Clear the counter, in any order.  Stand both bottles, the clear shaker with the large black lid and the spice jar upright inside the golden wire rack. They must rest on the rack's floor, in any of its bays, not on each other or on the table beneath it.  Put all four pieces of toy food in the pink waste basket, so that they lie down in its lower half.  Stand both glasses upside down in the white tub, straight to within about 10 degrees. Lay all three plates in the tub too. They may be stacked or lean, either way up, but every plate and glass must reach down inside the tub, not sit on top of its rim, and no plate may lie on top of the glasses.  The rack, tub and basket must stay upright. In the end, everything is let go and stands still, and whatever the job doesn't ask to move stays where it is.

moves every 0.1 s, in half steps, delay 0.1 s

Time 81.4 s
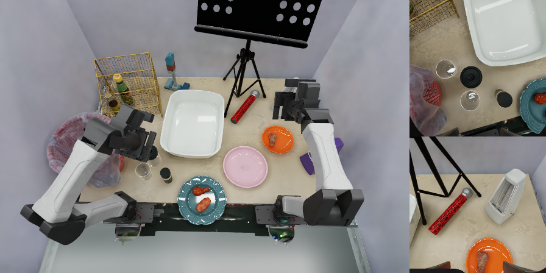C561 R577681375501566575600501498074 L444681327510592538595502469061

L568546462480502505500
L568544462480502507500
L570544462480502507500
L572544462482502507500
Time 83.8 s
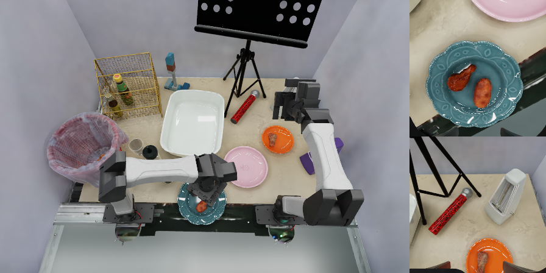C561 R577681375501566575600501498074 L495714297504600503582499442061

L503536488492498506500
L499538488492498508500
L497534488492498508500
L495526488494498508500
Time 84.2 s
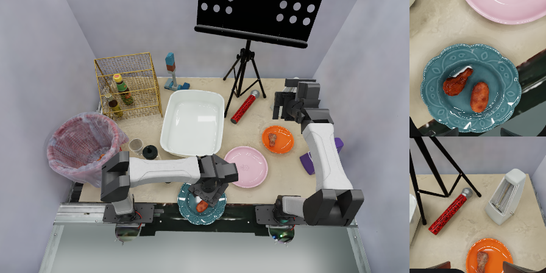C561 R577681375501566575600501498074 L497716297504600503582498442061

L495522488494498506500
L495520488494498506500
L495520488494498506500
L495518488494498506500
L495520488494498506500
L495520488494498506500
L495518488494498506500
L495518488494498506500
L497518488494498506500
L497518488494498506500
L497518488494498506500
L497518488494498506500
L497518488494498506500
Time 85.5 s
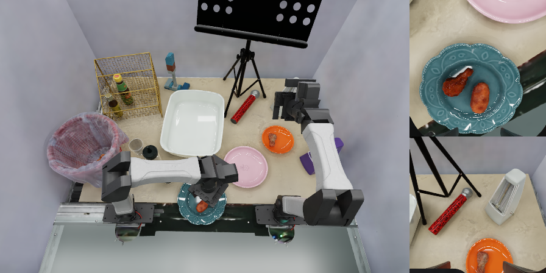C561 R577681375501566575600501498074 L497717296504600503582499442061

L497516490494498506500
L498510492
L498506496
hold
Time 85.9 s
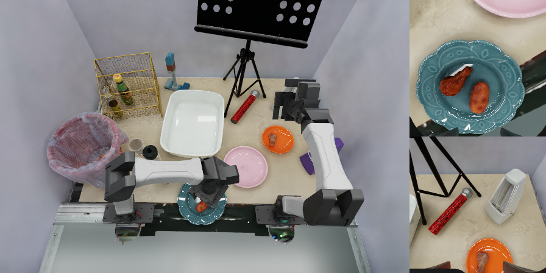C561 R577681375501566575600501498074 L497719295501600501582500443061

hold
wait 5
L504520506500502500494
L509540510500504500494
L507552514
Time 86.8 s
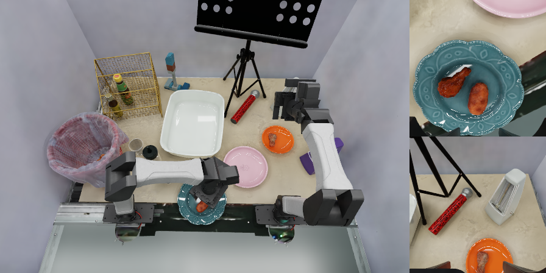C561 R577681375501566575600501498074 L497721295502600501582499443054

L501550514498506504500
L499534512500506502500
L499528510
L497524510
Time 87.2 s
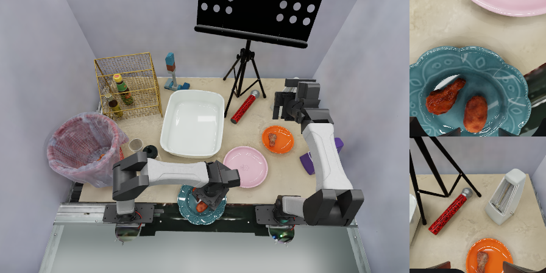C561 R577681375501566575600501498074 L498729295501600500581499441054

L497524510
L495516510
L497514510
L499514510
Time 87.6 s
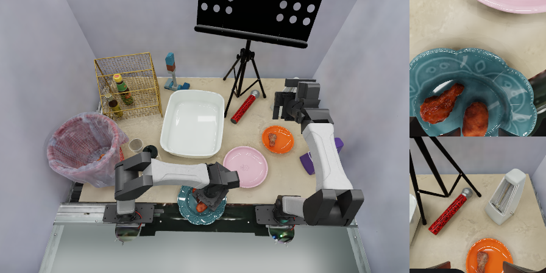C561 R577681375501566575600501498074 L498733296501600500581499441054

L497516510
L495518510
L497516510
L497510510
